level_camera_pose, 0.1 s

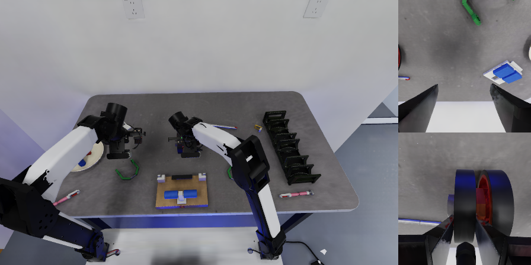R -50 717 556, -5 88 48, -100 -2 -5, 24. L -287 625 496, -2 86 50, -100 0 -5, 66. Camera 815, 0 76 64, 100 0 0
R488679389495588548400498495024 L428656374498586550400500495066

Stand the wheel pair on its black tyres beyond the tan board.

R488679389495587548400498495036
